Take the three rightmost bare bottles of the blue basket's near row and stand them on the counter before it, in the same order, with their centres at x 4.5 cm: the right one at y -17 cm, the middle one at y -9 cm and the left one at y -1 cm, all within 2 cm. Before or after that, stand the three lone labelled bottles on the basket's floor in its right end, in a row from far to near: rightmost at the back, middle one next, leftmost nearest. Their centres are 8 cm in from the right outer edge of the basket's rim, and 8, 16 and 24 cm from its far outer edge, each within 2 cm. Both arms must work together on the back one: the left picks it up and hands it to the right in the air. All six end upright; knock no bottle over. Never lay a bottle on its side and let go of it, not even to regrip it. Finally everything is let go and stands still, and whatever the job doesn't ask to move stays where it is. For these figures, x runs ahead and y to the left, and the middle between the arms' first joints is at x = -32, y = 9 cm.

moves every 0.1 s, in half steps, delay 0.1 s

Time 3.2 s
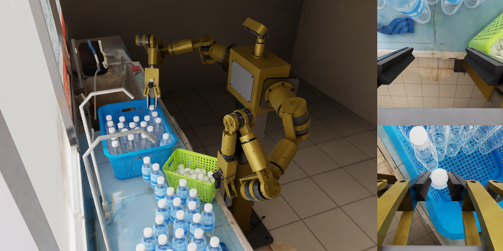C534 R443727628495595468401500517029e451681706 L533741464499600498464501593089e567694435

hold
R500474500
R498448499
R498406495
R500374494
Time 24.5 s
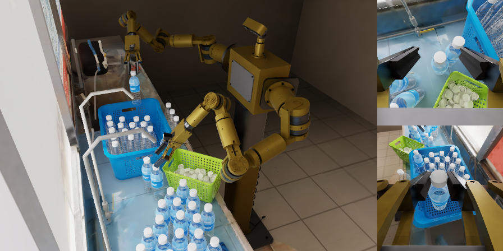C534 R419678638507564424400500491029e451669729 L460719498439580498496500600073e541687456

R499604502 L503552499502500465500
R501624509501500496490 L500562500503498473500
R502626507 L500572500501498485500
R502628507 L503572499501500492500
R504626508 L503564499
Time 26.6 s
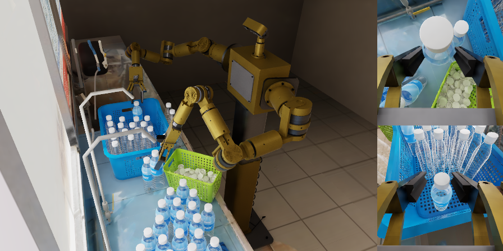C534 R420724638507563422400501491046e461697743 L462719498460592502504500600056e536676462

R519396471499496502500 L493358502501528504490
R537398443497490503500 L493360513501530503490
R554412421497486503500 L498362525501534503490
R563418414499484502500 L504392565501540503490
R565418413499484504500 L508424603501544503490
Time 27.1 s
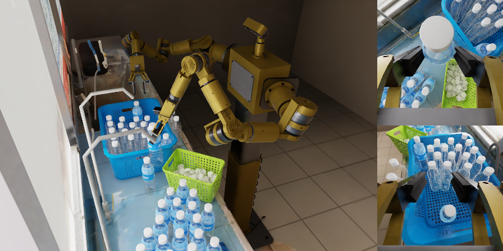C534 R429702626513563423401502485046e454687730 L461686502462591514536500593056e534651467

R566418411499484504500 L511466623501542503490
R567420413499484502500 L513494630502538501490
R567418413497484501500 L514508633500538500490
R567420413499484502500 L514508633500538500490
R569422414499486502500 L516510633500538500490
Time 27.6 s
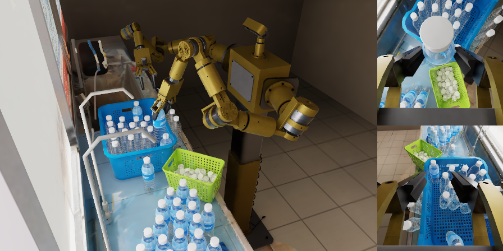C534 R447681602523564426404501471046e450673704 L465681538471591530571499571056e530643485

R571420415499486502500 L516510633500538500490
R569424419499484502500 L516510627498536499490
R567426420499484502500 L518508623498534499490
R554442438499488502500 L513506594500526500490
R543456456499492502500 L510504567500516500490
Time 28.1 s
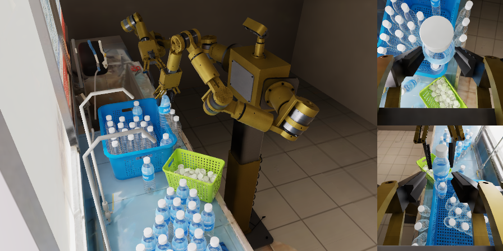C534 R462664583531564429408501461046e454658685 L468683567481591537589499546056e529639503

R521478478 L505500534500508500490
R508492494 L503498510
hold
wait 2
R507520486
R512538472
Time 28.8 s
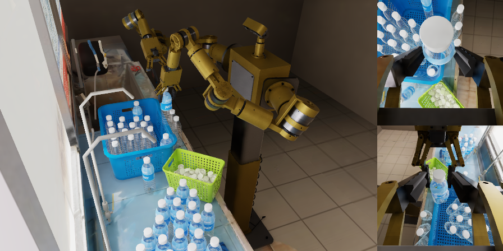C534 R466661579532564430409500458046e456653679 L469683573484591538591499541056e530638510

R515542469503498499495
R517536470503498499495
R513518481500500500468
R504508495500500500471
R500504500500500500483
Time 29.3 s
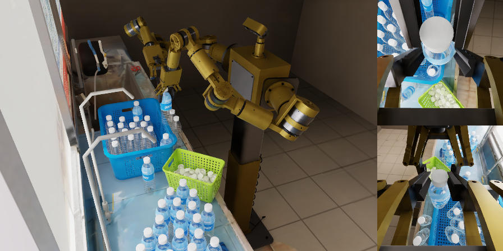C534 R469668572533564430409500458031e457659676 L469683573483591538591499542056e530638509

R500502500500500500484
R500502500500500500484
R500500500500500500484
L500500500500500500521
L500500500500500500521
L500500500500500500517
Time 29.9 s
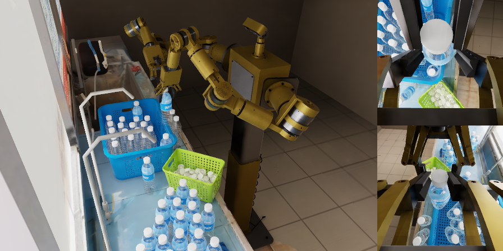C534 R469669572532565431409500458030e457659677 L469683573483591538591499542070e530638509

L500500500500500500506
R491496518 L505496485
R482494538 L513496469
R460496564500504500490 L520494443
R442496585500506500490 L528494423500498500500e497516408
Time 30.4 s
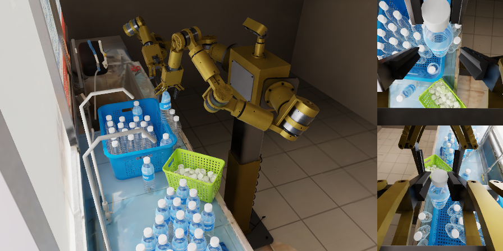C534 R466668580532564431409501458030e455660682 L472682567483591538591500541073e529641501

R419496584500516500490 L508512412503488503500e499534396
R407498577500524500490 L482530400502480505500
R403500576500524500490 L468548410505478504500
R402500573500526500490 L459558419507474505500
R402500573500526500490 L458562421505474504500
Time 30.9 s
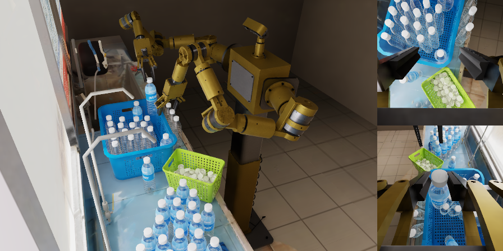C534 R445668599521564426404501473030e450661697 L470688547475589538584501554073e529651481

R402502573500526500490 L459562424505474504500
R402500573500526500490 L459562424507474505500
R402500573500526500490 L459562424506474502500
R404498572500526500490 L460562422506472502500
R404498574500524500490 L459562424505472504500
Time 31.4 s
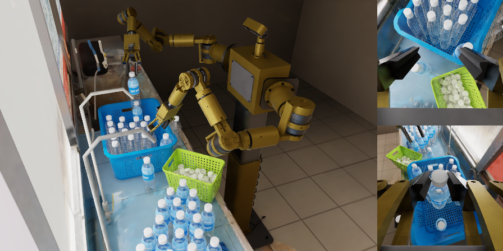C534 R417668619501565424400500499030e449661714 L457704526460585534566501575073e533669465

R412512568500522500490 L462560427505476504500
R418526562498522499490 L465556432506478502500
R449542541500514500490 L476544449504482501500
R480550520501506498490 L485532465502488501500
R493532508 L492518482
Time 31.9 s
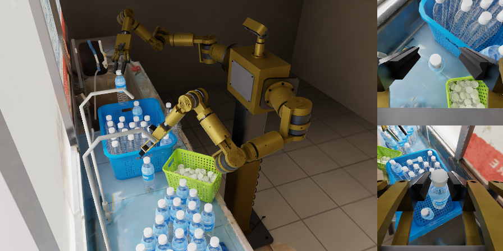C534 R400674632490564424401500513030e450662723 L448715512452582530553500585073e538679457

R496512505 L498506493
hold
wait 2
R500520500 L501516498
R500540500 L501532498
R501576503 L501556498
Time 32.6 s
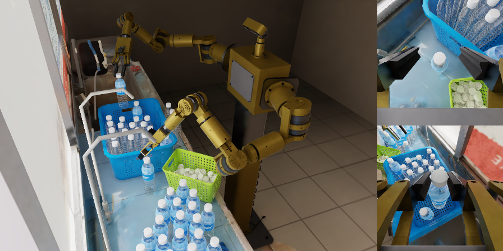C534 R400680632490564424401501514030e450669726 L448719511451582530551499586073e540683456

R501600504502502501490 L501572496
R500620506 L505580498
R502626507 L505580498
R504626508 L505572498
R504624508503500499490 L504560499
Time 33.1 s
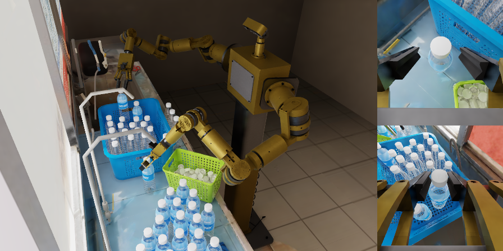C534 R400704632488563424401500515030e454684734 L447736510451582530551499586073e544692455

R504606508 L504544499
R504588506 L503532499
R503560503 L502518501500500500469
R503542503 L502510501500500500469
R501520503 L500504500500500500477
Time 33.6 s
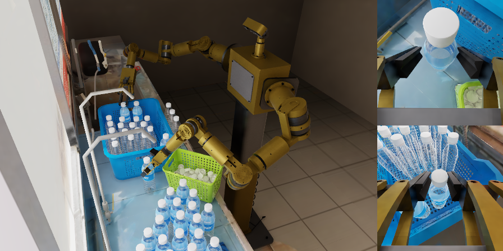C534 R400727633489564424401500515030e459695740 L448744511451582530551499586058e547698454

R502508501 L501502498500500500485
L500502500500500500485
L500502500500500500485
R500500500501500503518 L502484501
R502500501502500501518 L501466498
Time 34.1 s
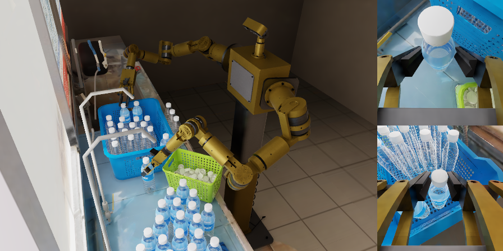C534 R400727632488564424401499514031e459696740 L448744510451582530551499586057e547697454

R502500501500500500515 L496436499
R498498499 L496412501
R499480502 L495396502501504503490
R500454500 L495388502501508503490
R511420487499496502500 L491382501501510503490
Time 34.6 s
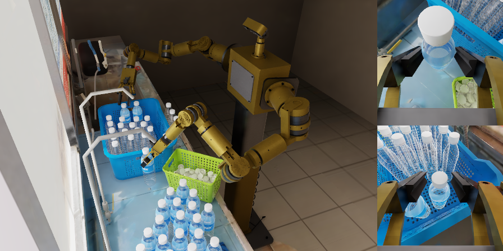C534 R400722633488564424401499514046e458693739 L449724509454583531554499584057e541684456

R523398476499494502500 L492380504501514503490
R546402455497488501500 L494378506499514502490
R567418437497482501500 L495378507499514502490
R576426429499480502500 L504386531501518503490
R579428428499478502500 L512396551501520503490
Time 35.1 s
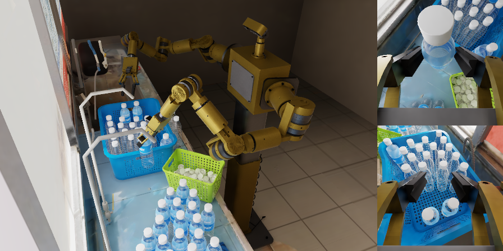C534 R412703623497564424400500504046e453685730 L449698510458583536564499577057e535665461

R579428428497478501500 L521428578501522503490
R579428428497480501500 L527456597501520503490
R581430429497480501500 L531480604499520502490
R583430428497480501500 L534492606499520502490
R582432430497480501500 L534498606500520500490
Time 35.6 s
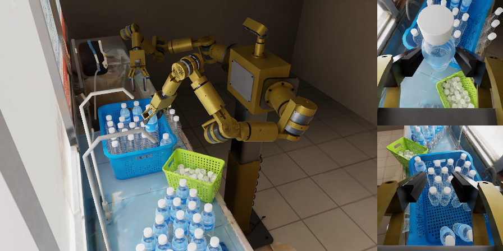C534 R435685603513564424401500484046e450674709 L456685535465583545579499562057e531654472

R582430430499478502500 L534500606500520500490
R582432430500478500500 L534498608500518500490
R584430430498478499500 L534500606500518500490
R581432433498480499500 L533500599500518500490
R580436435499482502500 L530500589499516502490
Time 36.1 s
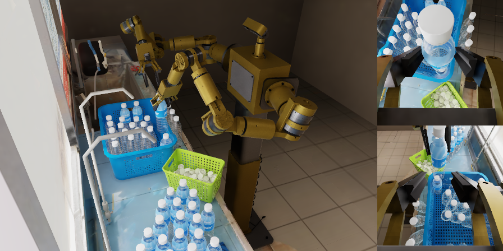C534 R454669588526564427406501467046e452662691 L464685560473582550587499549057e528653483

R563450448499486502500 L523498568499512502490
R547462464500488500500 L517498548500510500490
R524480481500494500500 L508498524
R508492494 L502500507
hold
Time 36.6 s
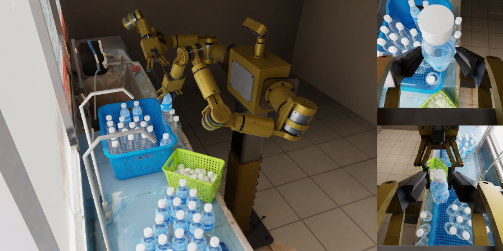C534 R467660578533564431409500458046e457652679 L469685573477582552591499541057e526652490

hold
R505520487
R509538474
R515542469500500500495
R515536469501500498495
R510522483501498498468
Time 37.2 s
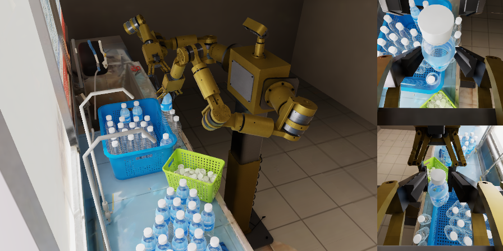C534 R468666573532564430409500458044e457657677 L469685573477582552591499541057e526652490

R505508493500498500471
R501502498499500502483
R500500500500500500485
R500500500500500500485
R501500498500500500485
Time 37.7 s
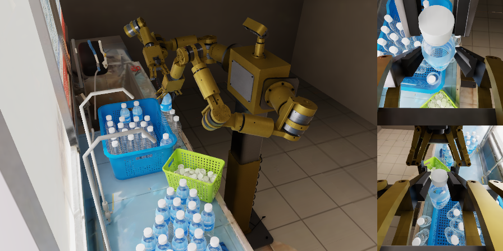C534 R469668571533564430409500458030e457658676 L469685573477583552591500541057e526652490

L500498500500498500520
L500498500500498500520
L500498500500502500516
R500498500 L501500498500502500505
R489496524 L508498484
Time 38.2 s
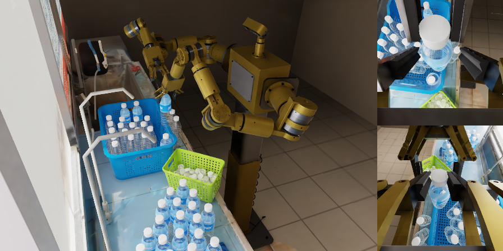C534 R469670571532565431409500458030e457659677 L469684573477582552591499542072e527652490

R479494548 L515496469
R447494572500508500490 L523492442
R422494589500514500490 L531490424
R395498581500524500490 L532490416
R381500566500532500490 L532492416
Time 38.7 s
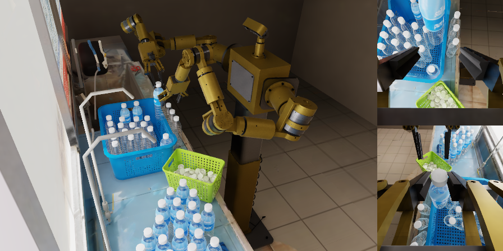C534 R457668587528565429407501464030e453659688 L475682561477582552591500541072e528654481

R378500563500534500490 L525496437
R380500563500534500490 L516498455
R380500563500534500490 L509500476
R380500563500534500490 L501500492
R380498563500534500490
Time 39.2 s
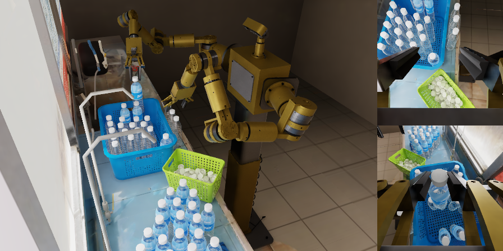C534 R422669605502565424400500497030e449659705 L480682549477582552591500541072e531656471

R382498564500534500490
R384498563500534500490
R382498562500534500490
R387508560498532499490
R394518558498530499490
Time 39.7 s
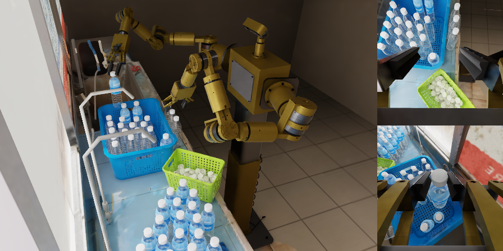C534 R393669619480565426403500526030e449657713 L480682549477582552591500541073e531656471

R433540538500520500490
R472552518500508500490
R488538509
R496514505
hold
